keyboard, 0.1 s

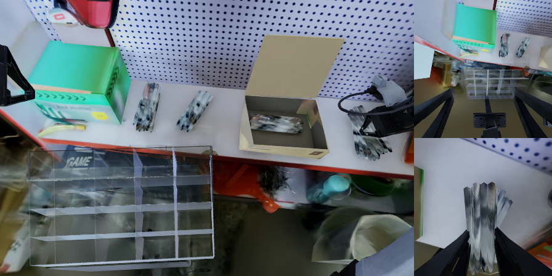R 436 502 334, -6 97 25, 97 0 24, 39. L -287 239 210, -2 89 45, 100 -1 6, 98. Camera 550, 1 86 52, 100 -2 0

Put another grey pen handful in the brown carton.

R> a1 r10 x5
